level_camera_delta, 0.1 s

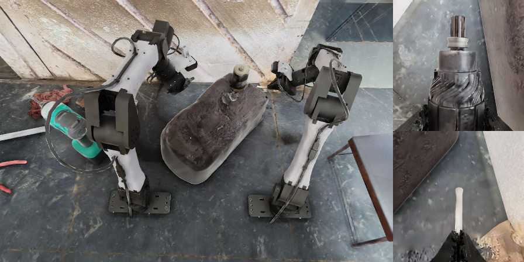R 290 769 607, -71 68 18, 19 -6 98, 5. L -73 675 539, 27 95 19, 57 0 -82, 40. Camera 842, -1 88 47, 100 1 0

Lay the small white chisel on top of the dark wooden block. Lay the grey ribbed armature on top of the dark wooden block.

R511457472498503500495 L528461449496492505460
